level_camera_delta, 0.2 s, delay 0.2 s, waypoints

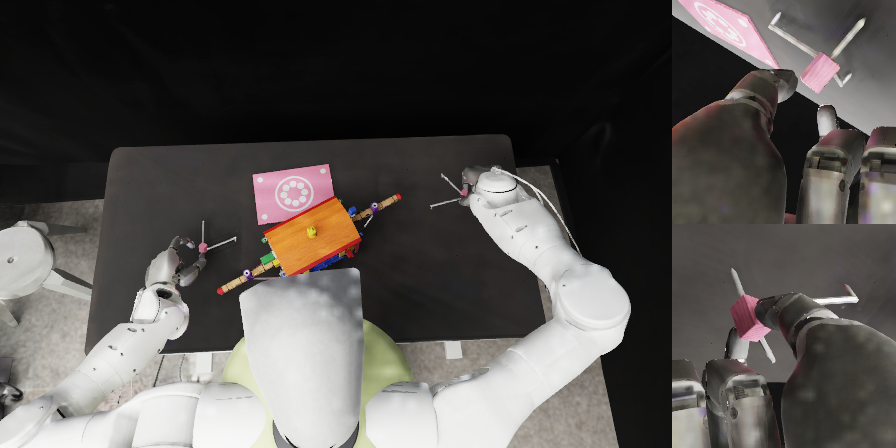R 352 1111 477, -1 100 -3, -35 -3 -94, 15, tips -38 -81 196, -36 -102 195, -20 -74 103, 1 -77 96, 20 -84 87. L -346 1146 328, 43 73 52, -77 0 64, 27, tips -45 74 199, -42 110 198, -20 74 102, 0 76 96, 18 82 86. Camera 1217, 1 94 33, 100 -1 0

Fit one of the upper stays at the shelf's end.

R480490495501492503485m500500500 L499501500497508503503t500501500i500499500m500500500
